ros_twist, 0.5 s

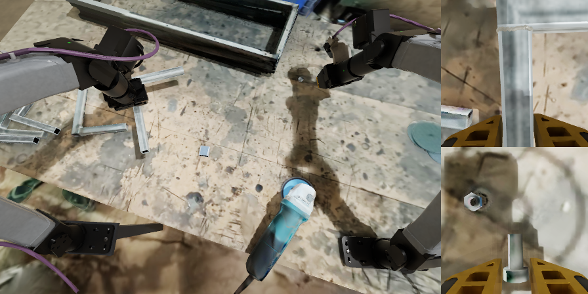R 498 -307 46, 38 15 -91, 31 -95 -3, 17. L 378 276 87, 32 13 -94, 33 -94 -2, 19. Camera 64 2 577, 34 3 -94, 4 -100 -2

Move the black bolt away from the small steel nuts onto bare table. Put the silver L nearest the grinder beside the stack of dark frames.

right_twist: {linear: {x: -0.096, y: 0.065, z: -0.001}, angular: {x: 0.00, y: 0.00, z: 0.00}}
right_gripper: {position: 0.000}
left_twist: {linear: {x: 0.120, y: -0.005, z: -0.006}, angular: {x: 0.00, y: 0.02, z: -0.26}}
left_gripper: {position: 0.000}
